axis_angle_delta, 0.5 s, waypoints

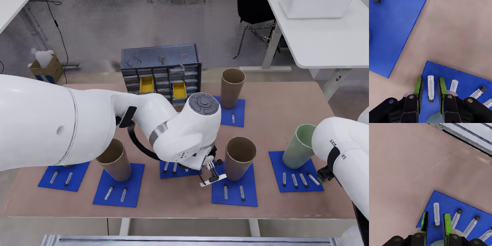R 271 -424 59, -3 -1 -100, -42 91 0, 23. L 340 -21 17, 6 3 -100, -44 90 0, 22. Camera -2 1 717, 60 2 -80, 0 -100 -2

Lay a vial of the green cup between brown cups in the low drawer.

right position: 0.1 0.1 -0.3; rotation: -0.84 0.36 -0.40 0.1; gripper: 2.3
left position: 0.0 0.0 0.1; gripper: 0.0
